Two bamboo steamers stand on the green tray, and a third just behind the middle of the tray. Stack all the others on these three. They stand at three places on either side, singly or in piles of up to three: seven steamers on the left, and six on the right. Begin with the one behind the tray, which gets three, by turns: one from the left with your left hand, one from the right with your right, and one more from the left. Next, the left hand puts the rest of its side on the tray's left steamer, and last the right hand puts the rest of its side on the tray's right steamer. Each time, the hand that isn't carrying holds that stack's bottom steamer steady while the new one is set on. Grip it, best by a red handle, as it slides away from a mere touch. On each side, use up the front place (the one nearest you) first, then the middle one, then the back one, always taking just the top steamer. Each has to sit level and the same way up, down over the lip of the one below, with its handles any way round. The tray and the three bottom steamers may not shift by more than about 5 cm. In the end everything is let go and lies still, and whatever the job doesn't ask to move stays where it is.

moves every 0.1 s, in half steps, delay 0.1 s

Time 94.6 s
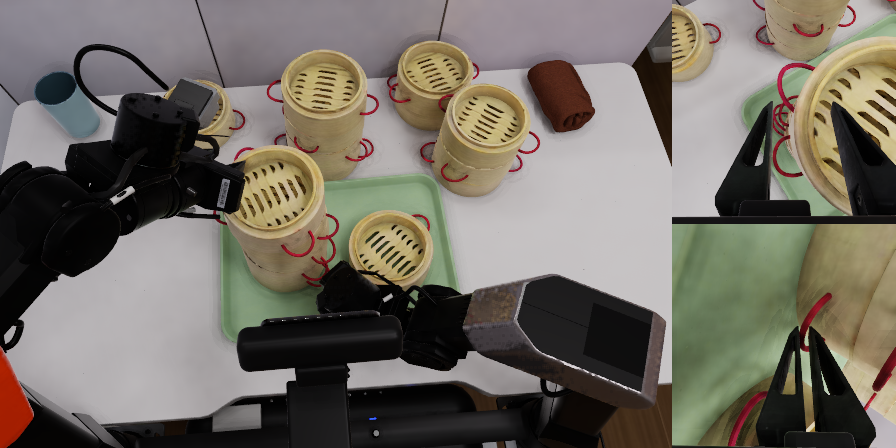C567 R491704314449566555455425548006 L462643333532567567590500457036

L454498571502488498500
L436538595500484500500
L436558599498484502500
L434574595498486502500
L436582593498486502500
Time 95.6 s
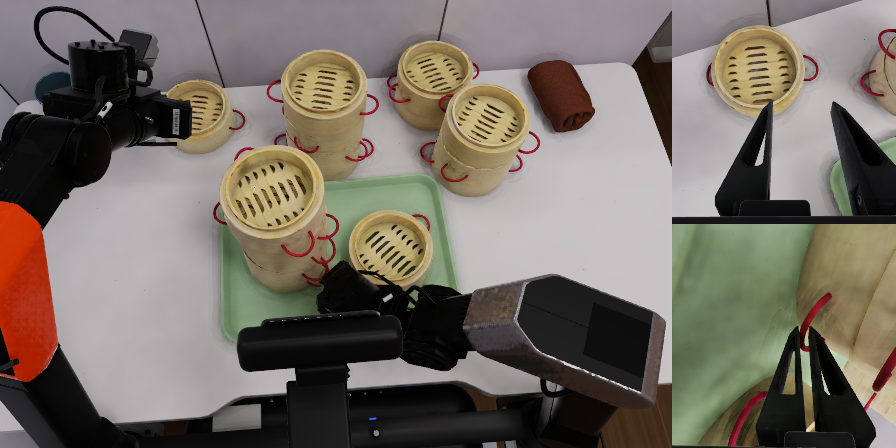C567 R491704314449566555455425548006 L435668372519565574597500475036

L441602584496490502500
L443600582496490500500
L444598580496490500500
L452578568498492500500
L464562553498494500500
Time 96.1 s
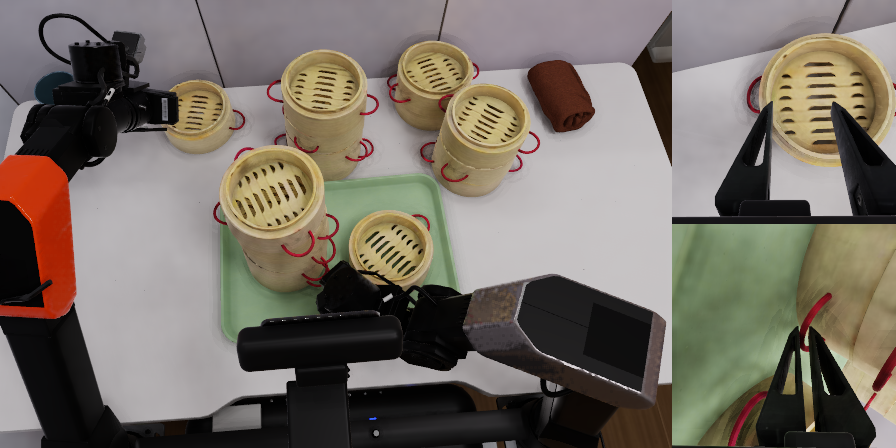C567 R491704314449566555455425548006 L421688390512566574599500484036

L484536531
L497514514
L504500506
L504496504
L504496504
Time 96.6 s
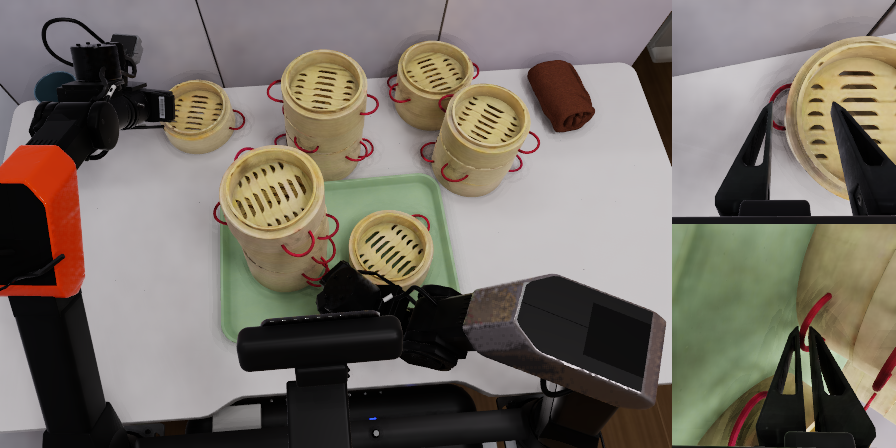C567 R491704314449566555455425548006 L419693394511567573599500485036

L504498502
L504498502
hold
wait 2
L503524508
L503546518
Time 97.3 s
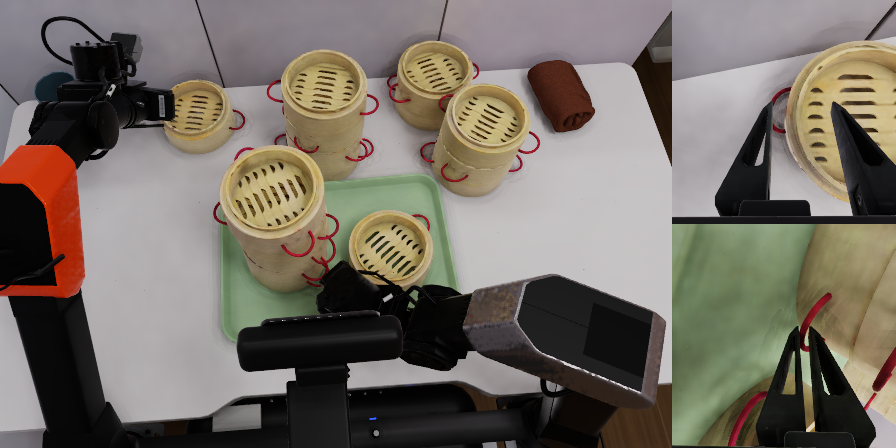C567 R491704314449566555455425548006 L419692395511566574599500485036

L502568520
L503578518
L503554510496500502465
L502528502496500502465
L502510498498500500479
